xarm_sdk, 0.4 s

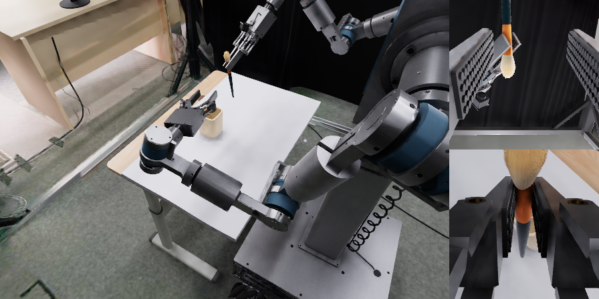R 539 -87 316, 33 61 -72, 78 -60 -15, 11. L 529 74 293, 22 -97 -14, 96 24 -16, 51. Camera 87 703 856, 35 -58 -73, -86 -51 0
right.set_servo_cartesian([538.8, -86.8, 316.1, -168.5, -42.5, 44.6])
right.set_gripper_position(100)
left.set_servo_cartesian([528.9, 74.3, 293.3, -131.8, 77.5, 151.4])
left.set_gripper_position(467)

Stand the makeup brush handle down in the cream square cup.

right.set_servo_cartesian([567.7, -43.3, 302.8, -172.8, -40.9, 46.4])
right.set_gripper_position(0)
left.set_servo_cartesian([528.7, 74.2, 293.2, -131.6, 77.4, 151.6])
left.set_gripper_position(474)
